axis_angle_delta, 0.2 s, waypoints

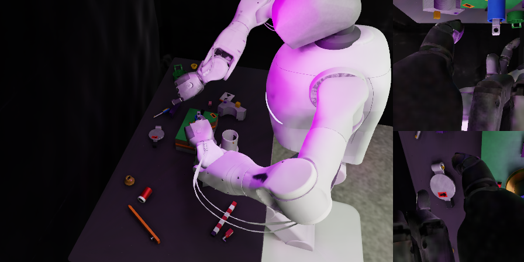R 511 -41 168, 48 -41 -77, -77 -63 -15, 46, tips -53 -66 202, -50 -121 201, -28 -77 98, -6 -78 91, 12 -85 82. L 375 129 180, 13 -65 -75, 71 -47 53, 43, tips -51 71 198, -49 123 198, -26 79 99, -6 81 93, 13 87 83. Camera 227 890 994, 16 -67 -72, -97 -22 0

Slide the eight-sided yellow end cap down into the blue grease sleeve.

right position: 7.8 -20.4 -5.3; rotation: 0.50 0.20 -0.84 50.4; gripper: 4.9; thumb: 0.0 0.0 0.0; index: 0.0 0.0 0.0
left position: 0.0 0.0 0.0; rotation: 0.95 -0.07 0.30 0.1; gripper: 4.5; thumb: 0.0 0.0 0.0; index: 0.0 -0.1 0.0
